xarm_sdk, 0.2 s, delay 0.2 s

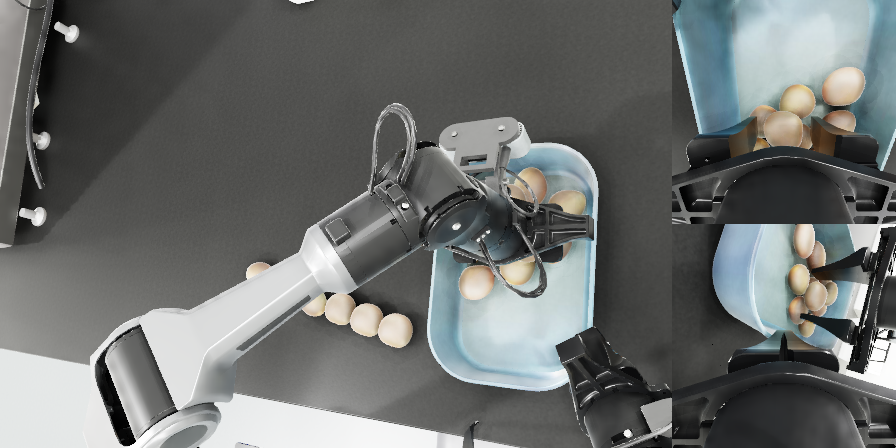R 206 -106 70, 71 41 -57, 48 30 82, 0. L 303 -31 38, 4 -4 -100, -3 100 -4, 55. Camera 172 -218 693, 19 53 -83, 12 -85 -52
right.set_servo_cartesian([205.6, -105.8, 69.9, 124.7, 0.8, 120.8])
right.set_gripper_position(0)
left.set_servo_cartesian([303.3, -30.9, 38.5, -177.4, 1.9, -178.2])
left.set_gripper_position(545)

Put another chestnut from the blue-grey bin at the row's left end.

right.set_servo_cartesian([203.1, -107.6, 64.9, 126.1, 1.1, 121.1])
left.set_servo_cartesian([304.2, -32.3, 39.8, -177.2, 2.1, -178.2])
left.set_gripper_position(172)
